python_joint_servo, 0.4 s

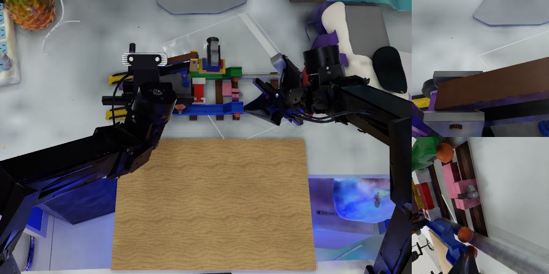R joints 10 111 62 -11 -44 38, 388 -112 35, 21 73 -65, -19 -62 -76, 0. L joints -39 107 57 16 -34 -17, 436 84 77, 87 -1 -49, -2 -100 -3, 22. Camera -5 -2 855, 37 -2 -93, -4 -100 1
right.servo_j([0.178, 1.931, 1.088, -0.200, -0.773, 0.672])
right.gripper.move(0.000)
left.servo_j([-0.685, 1.869, 1.003, 0.282, -0.587, -0.296])
left.gripper.move(0.022)

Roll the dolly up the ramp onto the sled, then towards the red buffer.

left.servo_j([-0.695, 1.873, 1.013, 0.271, -0.596, -0.284])
left.gripper.move(0.000)
